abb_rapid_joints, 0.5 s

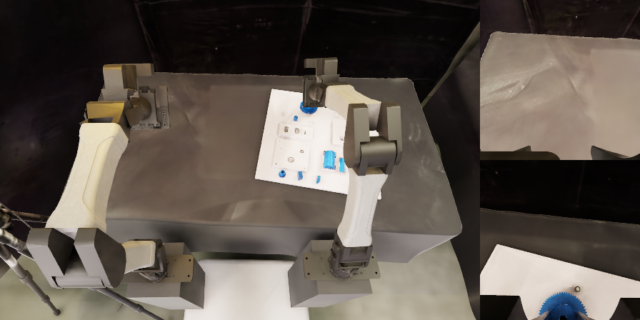R joints 2 121 87 -11 0 0, 535 -230 43, 71 3 -70, 4 -100 0, 30. L joints -1 73 72 -43 -1 -1, 333 248 212, 72 0 -69, 0 -100 0, 73. Camera -145 14 821, 51 0 -86, -1 -100 -1
T_ROB_R: MoveAbsJ [2.2,120.7,87.1,-10.7,-0.2,-0.1], vmax, fine, tool0;
T_ROB_R: g_MoveTo 29.9;
T_ROB_L: MoveAbsJ [-0.6,72.8,72.1,-43.0,-0.7,-0.6], vmax, fine, tool0;
T_ROB_L: g_MoveTo 73.1;

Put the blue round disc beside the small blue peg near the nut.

T_ROB_R: MoveAbsJ [2.2,122.3,86.9,-10.1,-0.2,-0.1], vmax, fine, tool0;
T_ROB_R: g_MoveTo 0.0;
